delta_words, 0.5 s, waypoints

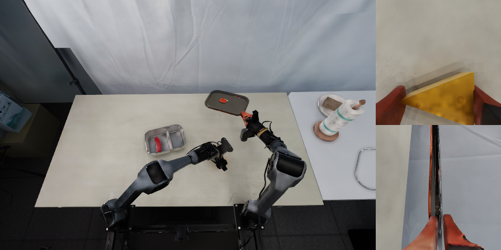R 277 840 551, -47 18 87, -7 -98 17, 6. L 158 991 371, 33 93 19, 49 0 -87, 64. Camera 1020, -1 86 50, 100 1 0

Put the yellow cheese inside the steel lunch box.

R right 0 tipaway 0 close 6 L left 70 up 65 away 36 cw 12 tipleft 1 close 14
